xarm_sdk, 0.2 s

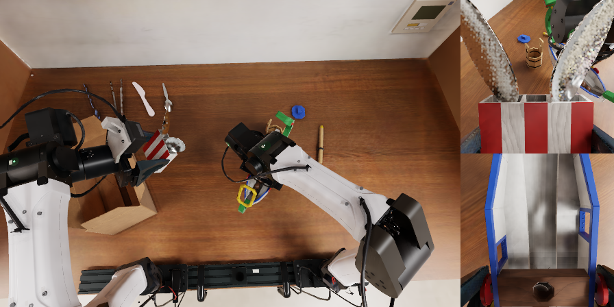R 279 -83 113, 22 -20 -96, -55 -84 5, 76. L 273 178 304, 38 -79 -48, -90 -44 2, 66. Camera 67 31 793, 36 -2 -93, -3 -100 0
right.set_servo_cartesian([279.1, -82.8, 112.6, 177.0, -16.8, -32.3])
right.set_gripper_position(691)
left.set_servo_cartesian([273.3, 177.9, 303.7, 178.1, -61.5, -62.4])
left.set_gripper_position(599)

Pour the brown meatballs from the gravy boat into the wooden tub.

right.set_servo_cartesian([289.8, -44.4, 134.5, 179.9, -20.3, -35.6])
right.set_gripper_position(310)
left.set_servo_cartesian([273.3, 178.0, 303.5, 178.1, -61.5, -62.4])
left.set_gripper_position(546)
